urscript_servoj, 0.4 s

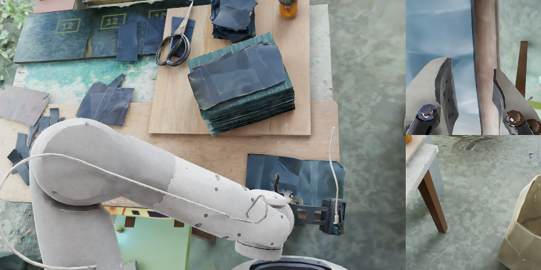R joints -78 -57 120 -131 -34 -8 77, 456 -336 292, 93 27 -24, 28 -96 1, 126. L joints 153 79 -139 -128 2 16 -38, 275 26 21, 24 -16 -96, -96 9 -26, 26. Camera 149 1 867, 33 26 -91, 8 -97 -25
servoj([-1.3689, -0.9980, 2.0875, -2.2882, -0.5951, -0.1379, 1.3524]) # right
rq_move(0) # right
servoj([2.6707, 1.3823, -2.4274, -2.2279, 0.0399, 0.2864, -0.6661]) # left
rq_move(202) # left

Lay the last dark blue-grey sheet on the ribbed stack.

servoj([2.6897, 1.3958, -2.4131, -2.2163, 0.0528, 0.3005, -0.6579]) # left
rq_move(203) # left
